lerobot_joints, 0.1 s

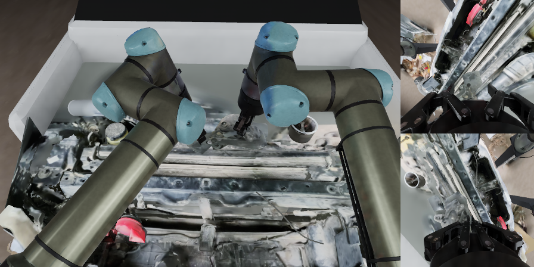R joints 94 -78 63 -83 -85 -58, 591 -106 382, 11 10 -99, -88 46 -5, 5. L joints 59 -75 65 -94 -105 23, 596 28 366, 6 -32 -94, 82 56 -14, 87. Camera 79 -9 953, 66 2 -75, 4 -100 0
{"right_j1.pos": 93.8, "right_j2.pos": -77.7, "right_j3.pos": 63.4, "right_j4.pos": -83.1, "right_j5.pos": -84.7, "right_j6.pos": -57.6, "right_grip.pos": 5, "left_j1.pos": 59.2, "left_j2.pos": -75.0, "left_j3.pos": 65.3, "left_j4.pos": -93.8, "left_j5.pos": -104.7, "left_j6.pos": 22.9, "left_grip.pos": 99}

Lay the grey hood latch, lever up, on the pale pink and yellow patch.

{"right_j1.pos": 89.0, "right_j2.pos": -76.9, "right_j3.pos": 63.6, "right_j4.pos": -85.4, "right_j5.pos": -84.5, "right_j6.pos": -52.7, "right_grip.pos": 0, "left_j1.pos": 61.1, "left_j2.pos": -77.4, "left_j3.pos": 66.1, "left_j4.pos": -91.7, "left_j5.pos": -105.1, "left_j6.pos": 24.9, "left_grip.pos": 100}
